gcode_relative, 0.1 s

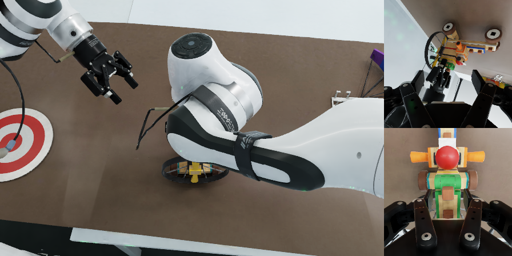R 345 42 151, -2 -1 -100, 11 -99 0, 49. L 436 224 220, -45 -68 -58, 89 -28 -36, 80. Camera -7 8 859, 49 6 -87, 10 -99 -1

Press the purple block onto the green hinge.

T1 G91 G1 X1.3 Y0.0 Z17.7 A0.1 B-0.1 C0.1 S49.0
T2 G91 G1 X0.0 Y0.0 Z0.0 A0.0 B0.0 C0.0 S80.0
